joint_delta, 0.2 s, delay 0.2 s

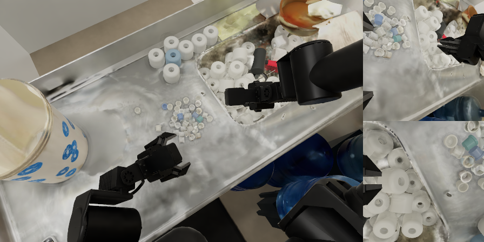R joints 25 -136 26 -129 -66 8 -9, 337 -422 177, 40 -1 -92, 83 -42 37, 11. L joints -23 16 -57 -134 -21 65 -58, 289 -142 235, 7 -77 -63, -98 7 -19, 79. Camera 170 -73 880, 28 -17 -94, -52 -85 0

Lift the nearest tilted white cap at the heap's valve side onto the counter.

R500500500500500500500499 L709561641491602306547501
